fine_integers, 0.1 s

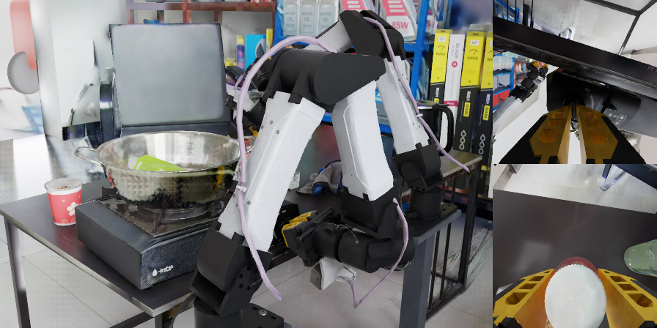R 520 -289 87, 62 14 -77, 20 -98 -2, 56. L 109 9 47, 98 -18 -12, 14 94 -31, 7. Camera -439 720 436, 65 -70 -29, -73 -68 0
52026,-28912,8725,-28630,-2752,-10179,5644,10856,904,4651,-1098,16997,-3716,710

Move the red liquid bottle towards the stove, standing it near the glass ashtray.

52706,-28679,14937,-28397,-2778,-11004,1544,10782,715,4644,-5046,16618,-7224,0
